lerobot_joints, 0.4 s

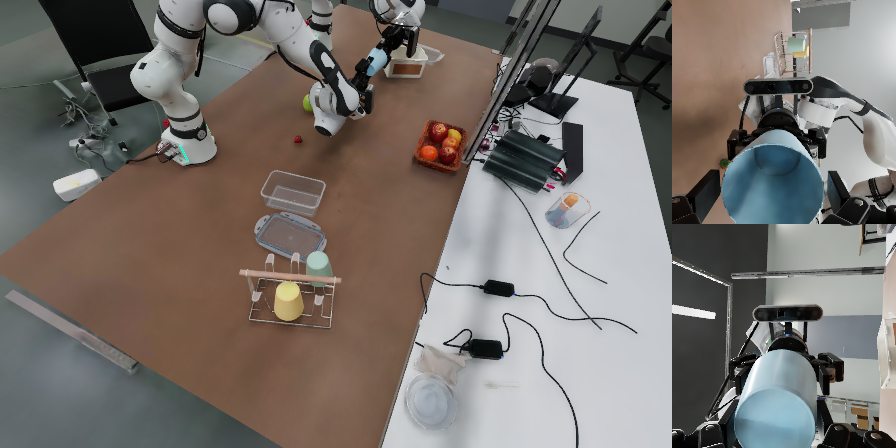R joints 11 34 18 -119 122 96 -72, 492 -23 275, 10 95 30, 3 30 -95, 64. L joints -17 21 -16 -110 -88 122 39, 502 20 288, -12 -95 -27, -3 -27 96, 88. Camera 844 -1189 863, -20 56 -81, 90 43 8
{"right_j1.pos": 11.1, "right_j2.pos": 33.5, "right_j3.pos": 17.9, "right_j4.pos": -119.4, "right_j5.pos": 122.4, "right_j6.pos": 96.1, "right_j7.pos": -71.6, "right_grip.pos": 72, "left_j1.pos": -16.6, "left_j2.pos": 20.7, "left_j3.pos": -15.9, "left_j4.pos": -110.1, "left_j5.pos": -88.3, "left_j6.pos": 122.5, "left_j7.pos": 38.8, "left_grip.pos": 100}

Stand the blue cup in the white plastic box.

{"right_j1.pos": 11.1, "right_j2.pos": 33.5, "right_j3.pos": 17.9, "right_j4.pos": -119.4, "right_j5.pos": 122.4, "right_j6.pos": 96.1, "right_j7.pos": -71.6, "right_grip.pos": 28, "left_j1.pos": -16.5, "left_j2.pos": 20.4, "left_j3.pos": -15.9, "left_j4.pos": -110.5, "left_j5.pos": -88.3, "left_j6.pos": 122.4, "left_j7.pos": 38.7, "left_grip.pos": 100}
